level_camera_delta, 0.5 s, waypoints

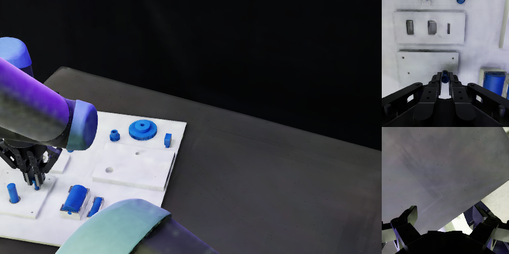R 316 601 571, -1 100 -1, 47 0 -88, 85. L -305 861 846, 0 100 0, 98 0 -19, 11. Camera 911, 0 66 76, 100 0 0

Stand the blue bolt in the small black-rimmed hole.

R500500500 L500508500500500500489
